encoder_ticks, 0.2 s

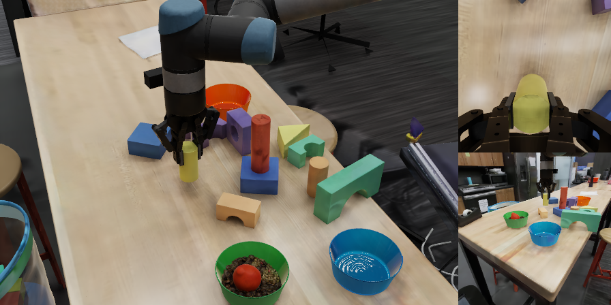R joints -201 -65 84 -109 -90 49, 658 -112 85, 1 0 -100, -94 -34 -1, 29. Camera 740 744 729, -15 -79 -60, -98 19 0
-243,1314,3001,805,1026,2600,29

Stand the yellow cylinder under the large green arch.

-244,1314,2997,808,1026,2600,0
